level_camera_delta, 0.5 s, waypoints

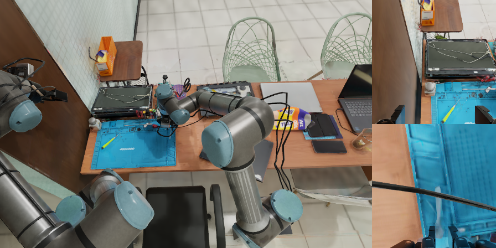R -111 1044 636, 1 100 0, -99 1 11, 20. L -520 650 526, 1 88 47, 100 -2 2, 87. Camera 1070, -2 85 53, 100 2 0

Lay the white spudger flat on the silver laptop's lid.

R500510497500500500501 L500500500500500500501
